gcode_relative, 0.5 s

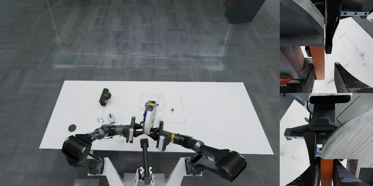R 154 -21 208, 30 94 -14, 72 -13 68, 13. L 173 6 183, 9 -96 -28, -73 12 -67, 26. Camera -110 8 1059, 53 2 -85, 1 -100 -2

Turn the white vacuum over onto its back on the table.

T1 G91 G1 X0.0 Y0.0 Z0.0 A0.0 B0.0 C0.0 S0.0
T2 G91 G1 X1.8 Y-12.3 Z-4.5 A0.0 B0.0 C0.0 S26.4
